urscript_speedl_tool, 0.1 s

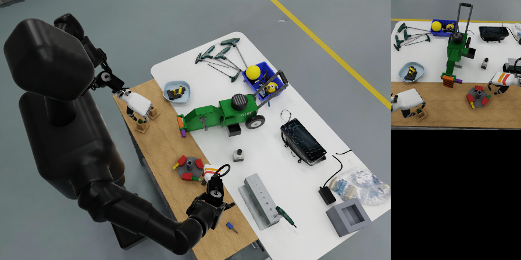R 30 1235 477, -53 84 13, 26 1 97, 20, tips -40 130 184, -44 173 203, -47 126 145, -65 132 133, -87 137 128. L -255 1204 748, -9 94 -33, 96 -1 -29, 34, tips 36 104 196, 38 173 208, 41 119 149, 61 124 139, 84 127 136. Camera 1270, 0 86 50, 100 0 0

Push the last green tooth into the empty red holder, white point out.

speedl(in_tool([0.000, 0.000, 0.000, 0.00, 0.00, 0.00]), a=5) # right
rq_move(186) # right
set_thumb([0.000, 0.000, 0.000]) # right
set_index([0.000, 0.000, 0.000]) # right
set_middle([0.000, 0.000, 0.000]) # right
set_ring([0.000, 0.000, 0.000]) # right
set_little([0.000, 0.000, 0.000]) # right
speedl(in_tool([-0.003, 0.006, -0.001, -0.03, -0.05, 0.00]), a=5) # left
rq_move(255) # left
set_thumb([0.005, 0.082, -0.006]) # left
set_index([0.003, -0.106, -0.010]) # left
set_middle([0.000, 0.000, 0.000]) # left
set_ring([0.000, 0.000, 0.000]) # left
set_little([0.000, 0.000, 0.000]) # left
